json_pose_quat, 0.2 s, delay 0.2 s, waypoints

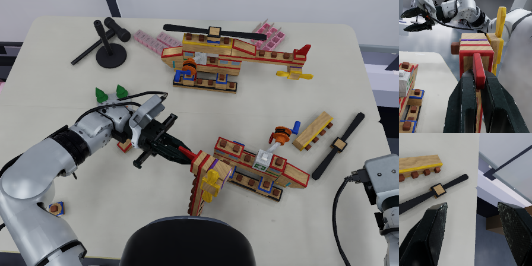R 235 -361 186, 85 -25 -47, 10 -80 59, 48. L 225 16 238, -51 -86 5, -81 50 29, 6. Camera 63 -5 700, 42 1 -91, 1 -100 0
{"right": {"position": [0.235, -0.361, 0.186], "rotation": [0.249, 0.837, 0.192, 0.448], "gripper": 0.048}, "left": {"position": [0.225, 0.016, 0.238], "rotation": [0.677, 0.423, -0.542, 0.263], "gripper": 0.006}}

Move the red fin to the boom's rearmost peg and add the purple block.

{"right": {"position": [0.227, -0.378, 0.184], "rotation": [0.397, 0.789, 0.226, 0.410], "gripper": 0.049}, "left": {"position": [0.242, 0.030, 0.245], "rotation": [0.754, 0.434, -0.394, 0.298], "gripper": 0.000}}
